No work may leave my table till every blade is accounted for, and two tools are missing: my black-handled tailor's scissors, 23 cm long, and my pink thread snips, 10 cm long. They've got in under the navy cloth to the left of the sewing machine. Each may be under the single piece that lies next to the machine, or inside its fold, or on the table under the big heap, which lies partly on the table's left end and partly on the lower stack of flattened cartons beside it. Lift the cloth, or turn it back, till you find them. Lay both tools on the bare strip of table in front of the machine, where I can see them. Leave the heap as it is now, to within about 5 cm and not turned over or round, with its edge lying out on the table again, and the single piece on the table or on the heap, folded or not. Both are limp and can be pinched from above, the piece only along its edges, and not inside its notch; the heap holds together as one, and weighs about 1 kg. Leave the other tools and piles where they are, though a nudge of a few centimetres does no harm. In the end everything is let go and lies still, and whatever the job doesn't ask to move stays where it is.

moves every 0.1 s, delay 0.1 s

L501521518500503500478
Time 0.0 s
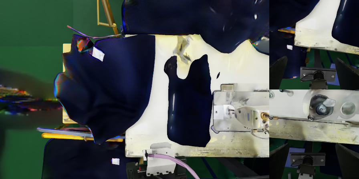C589 R649628213495589544600502509087 L511626198494588548599500513087

L502543537499507499478
L504558547498509499468
L507563549496511498480
L508564549497511498489
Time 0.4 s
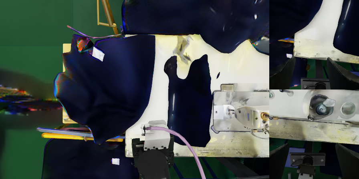C589 R649628213495589544600502509087 L510640210495588548600501509052

L508563549498511499500
L509563547498510499500
L509563547498510499500
L508565546498510498500
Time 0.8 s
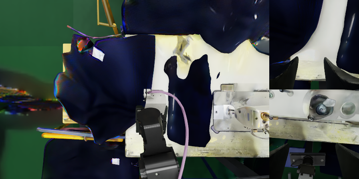C589 R649628213495589544600502509087 L511665230500589546600501499046

L508566545498510498500
L507564530498507498500
L506560518500506499500
L505536507500504499500
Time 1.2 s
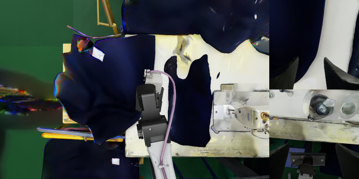C589 R649628213495589544600502509087 L511685241503589545600500494046

L506516502499503499500
L505503503501503499500
L505500504502503499500
L505500504502503499500
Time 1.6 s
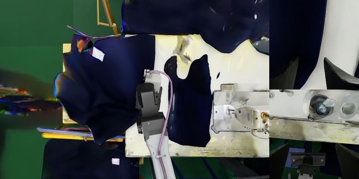C589 R649628213495589544600502509087 L511692241503590543600500493046

L505500504502503499500
L505500503
L504500501
L502500501
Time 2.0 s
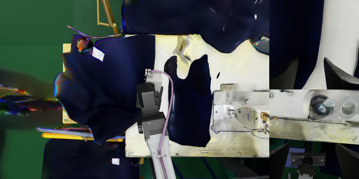C589 R649628213495589544600502509087 L512691242505589545600499490046

hold
hold
hold
L499506500
L499512500
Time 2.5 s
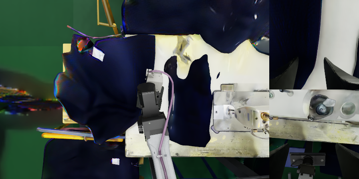C589 R649628213495589544600502509087 L512692243505589546599499490046

L500518498
L500521497
L500517497
L500515495496499499500
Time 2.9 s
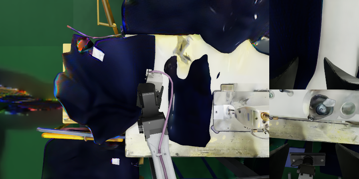C589 R649628213495589544600502509087 L512694244505587548599500490046

L500515493495499499500
L500515493495499499500
L500515493495499499460
L500514494495499499460
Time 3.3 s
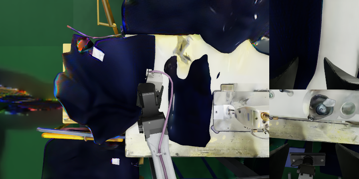C589 R649628213495589544600502509087 L512694244505587548599500489037

L500513494496499499473
L497508495497499501491
L497507495497499501491
L497507495497499501491
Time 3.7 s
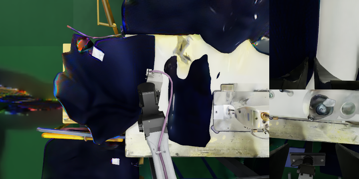C589 R649628213495589544600502509087 L513696244507588547599498489010

L498507495
L499506496
L499506495
L498506495
L498506495
L498506495
L499506496
L499506496
L499506496
L499506496
L499506496
L498506496
L498506496
L498490497
L499474498
L498459500
L496446507503498501491
L491436514507498501491
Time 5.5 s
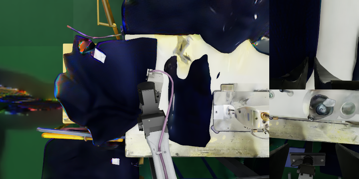C589 R649628213495589544600502509087 L513691240508592539599497488010

L487431516509498501491
L480428518511497501491
L474427519513497501491
L466432518514497500491
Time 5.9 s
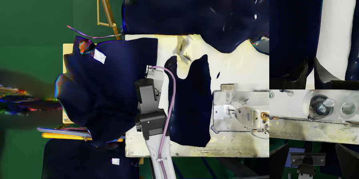C589 R649628213495589544600502509087 L510678241508593537599497487010

L461437517515497501491
L456441517515497501491
L451443517515498503491
L458452516514499505491
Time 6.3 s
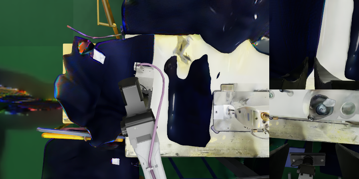C589 R649628213495589544600502509087 L502668243514590541599490489010

L467462514513499508491
L478468511512500508491
L484470510511500507491
L484470510510500507491
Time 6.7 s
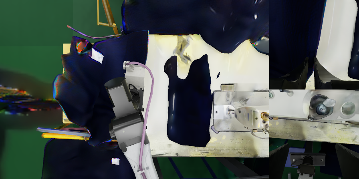C589 R649628213495589544600502509087 L498666244513589543599490490010

L484470510510500507491
L484472509510500507491
L488480505507499505491
L493484501505499504491
